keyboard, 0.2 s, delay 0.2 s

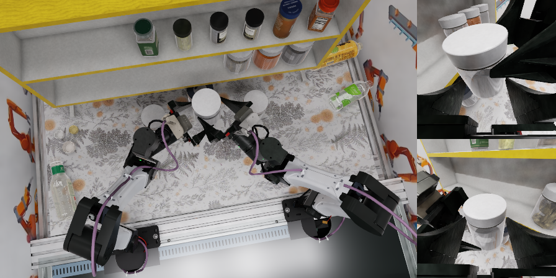R 12 880 284, -70 -18 69, 69 5 72, 81. L -14 937 287, 84 -4 54, 55 12 -83, 83. Camera 1130, 0 98 22, 100 0 0

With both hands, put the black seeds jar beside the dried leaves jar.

R> a5 r2 w6 x15 L> a4 r2 w5 q1 x16
